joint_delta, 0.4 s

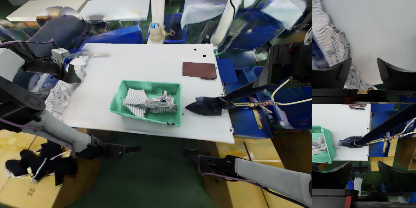R joints -10 87 110 -87 -4 -11, 280 -345 294, 44 0 -90, 3 -100 2, 87. L joints 42 114 103 -56 29 58, 378 564 140, 57 -13 -81, -35 -93 -10, 86. Camera 52 -8 567, 41 10 -91, 12 -99 -6

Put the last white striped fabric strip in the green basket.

L535626642534409388501
